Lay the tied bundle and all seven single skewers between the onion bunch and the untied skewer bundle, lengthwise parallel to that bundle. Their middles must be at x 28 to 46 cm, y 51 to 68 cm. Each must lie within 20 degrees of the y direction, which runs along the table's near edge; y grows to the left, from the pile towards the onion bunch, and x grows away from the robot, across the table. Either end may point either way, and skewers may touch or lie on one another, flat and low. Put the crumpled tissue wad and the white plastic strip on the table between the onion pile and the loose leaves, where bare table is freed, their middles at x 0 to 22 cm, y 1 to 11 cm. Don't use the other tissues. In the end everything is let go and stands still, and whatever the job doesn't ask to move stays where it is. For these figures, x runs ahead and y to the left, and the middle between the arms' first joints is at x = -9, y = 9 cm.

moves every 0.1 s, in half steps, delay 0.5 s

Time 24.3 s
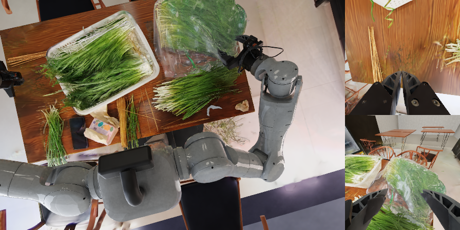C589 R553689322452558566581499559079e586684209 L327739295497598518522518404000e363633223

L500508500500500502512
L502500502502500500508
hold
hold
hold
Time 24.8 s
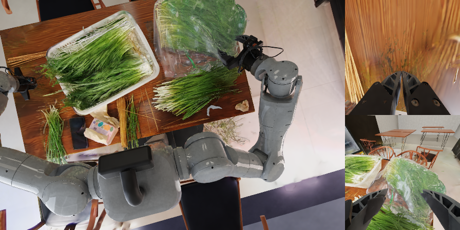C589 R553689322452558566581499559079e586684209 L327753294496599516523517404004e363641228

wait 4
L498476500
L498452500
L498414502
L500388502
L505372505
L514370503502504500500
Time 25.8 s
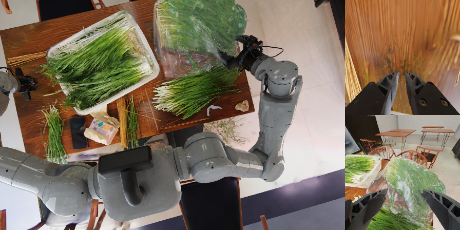C589 R553689322452558566581499559079e586684209 L327752294496599517522517404011e363639226

L547386491500512500500
L575402483498516498500
L606440473498522498500
L619468469498524500500e491508433
L630486463495526497505e491518445
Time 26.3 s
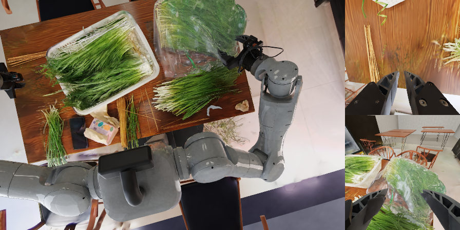C589 R553689322452558566581499559079e586684209 L329722292496599516520516403011e361629214

L631486470496528497505
L629490467496528499500
L628494463496528499500
L626496461496530499500
L624496462496530499500
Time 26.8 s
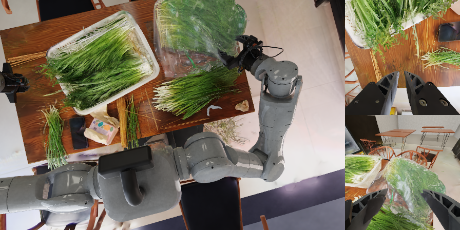C589 R553689322452558566581499559079e586684209 L357710284499599512501512401014e361624201

L626496464494530501500
L626500464495532503500
L626506463495534503505
L628508463494534501505
L625510466494534501500
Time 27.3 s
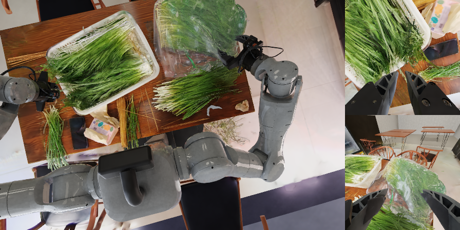C589 R553689322452558566581499559079e586684209 L386709276502600509479509403016e361623199

L625510466495536503500e538470592
L626512464495538503500e549476600
L630514465496538501500
L627514467496538501500
L627514467496538501500
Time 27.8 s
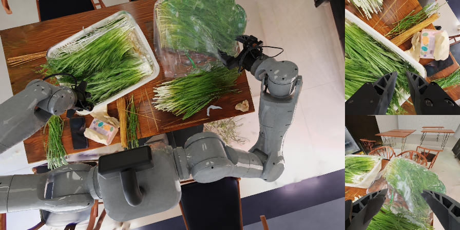C589 R553689322452558566581499559079e586684209 L419710268503600505453506412020e368613213

L622532472498538502500
L617550475498540502500
L594580478496538501500
L576602487498536502500e596572587
L548614487496530501500e579582571
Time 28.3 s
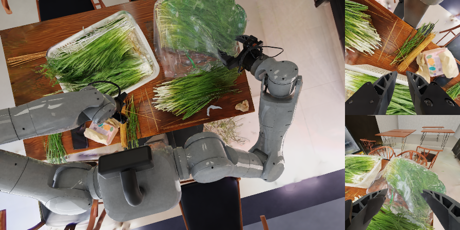C589 R553689322452558566581499559079e586684209 L451713260501600501427502432020e386608238

L535616489496526501500
L516592493496518501500
L512566492496512501500
L505534497
L503512496
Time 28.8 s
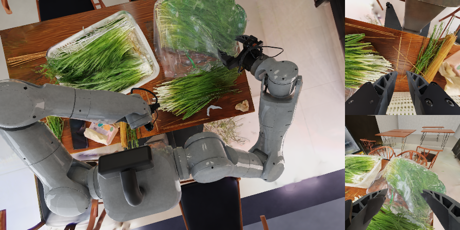C589 R553689322452558566581499559079e586684209 L474734257501600501408502461020e411616260

hold
hold
hold
hold
hold
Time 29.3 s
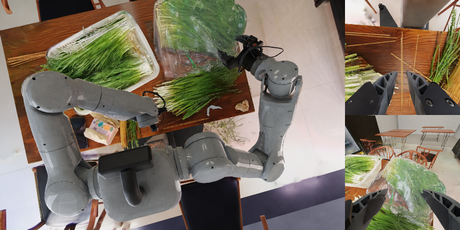C589 R553689322452558566581499559079e586684209 L476748256500600500405500470020e420627267

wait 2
L500508498
L500514498
L498518498
L498518500502498500500e520498502
L498520500e524496501
L495518503
L497512504
L500508500
